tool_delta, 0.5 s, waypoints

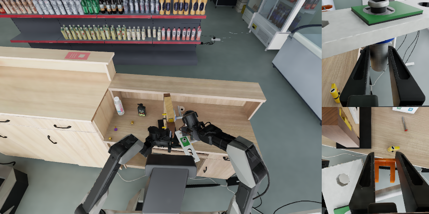R 152 706 447, -5 76 65, 99 -4 13, 24. L 119 759 377, 99 -2 -12, -12 1 -99, 20. Camera 1013, 0 76 65, 100 0 0

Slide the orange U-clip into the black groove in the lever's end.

R499470492501507503476 L500500500501500500480
